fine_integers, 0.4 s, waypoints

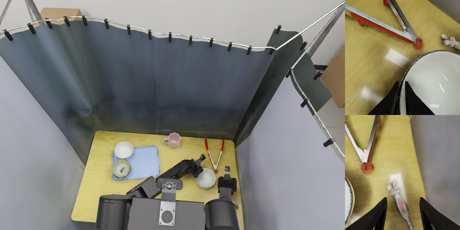R 290 -342 104, 57 -30 -76, -14 -95 28, 45. L 361 -188 53, 22 -63 -75, -80 -56 23, 9. Camera -137 -8 1357, 57 2 -82, 7 -100 2
28998,-34150,10385,26874,-645,8890,4489,36097,-18801,5256,23010,-10808,6692,890

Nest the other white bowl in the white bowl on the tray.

29012,-34124,10389,26873,-660,8916,4451,36086,-18731,7075,23058,-10729,6635,0
